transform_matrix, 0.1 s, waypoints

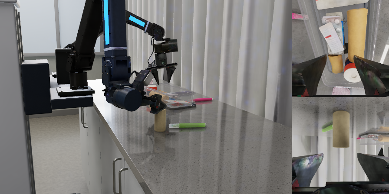R 230 -413 95, 89 33 -31, -35 94 -1, 74. L 448 19 101, 13 3 -99, -99 -2 -13, 55. Camera -118 -1252 311, 34 92 -20, 94 -35 0
right matrix: -0.292 -0.347 0.891 0.230 -0.113 0.938 0.328 -0.413 -0.950 -0.005 -0.313 0.095; gripper: 0.074
left matrix: 0.023 -0.991 0.128 0.448 -0.999 -0.019 0.033 0.019 -0.030 -0.129 -0.991 0.101; gripper: 0.055

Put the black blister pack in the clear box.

right matrix: -0.291 -0.345 0.892 0.230 -0.105 0.939 0.328 -0.413 -0.951 0.002 -0.309 0.096
left matrix: -0.060 -0.990 0.124 0.426 -0.998 0.063 0.019 0.046 -0.026 -0.123 -0.992 0.105
